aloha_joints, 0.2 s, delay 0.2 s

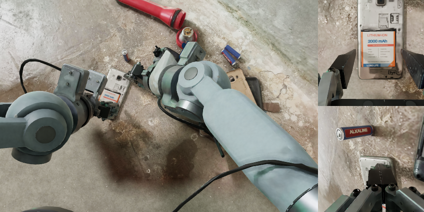R joints -31 82 -47 48 109 -26 7, 399 157 15, 9 67 -74, -10 -73 -67, 0. L joints 47 -46 45 -94 -86 10 -49, 315 178 25, 36 -1 -93, 1 -100 1, 62. Camera 216 -16 706, 19 8 -98, 35 -94 -1
[0.824, -0.805, 0.787, -1.636, -1.505, 0.182, -0.852, 0.61, -0.543, 1.435, -0.812, 0.830, 1.907, -0.455, 0.118, 0.00]

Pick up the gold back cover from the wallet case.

[0.813, -0.751, 0.764, -1.761, -1.543, 0.212, -0.925, 0.61, -0.508, 1.282, -0.832, 1.086, 1.968, -0.454, 0.271, 0.00]
